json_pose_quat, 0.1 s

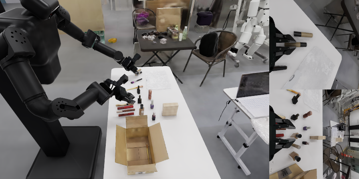R 482 -43 143, 77 9 -63, 9 -100 -2, 35. L 521 443 19, 43 38 -82, 65 -76 0, 12. Camera 492 -793 860, 0 77 -64, 100 -1 0
{"right": {"position": [0.482, -0.043, 0.143], "rotation": [0.030, -0.902, -0.037, -0.430], "gripper": 0.035}, "left": {"position": [0.521, 0.443, 0.019], "rotation": [0.106, -0.894, -0.331, -0.282], "gripper": 0.012}}

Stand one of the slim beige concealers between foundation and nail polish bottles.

{"right": {"position": [0.479, -0.013, 0.165], "rotation": [0.047, -0.924, -0.048, -0.378], "gripper": 0.037}, "left": {"position": [0.520, 0.442, 0.030], "rotation": [0.105, -0.894, -0.331, -0.282], "gripper": 0.000}}
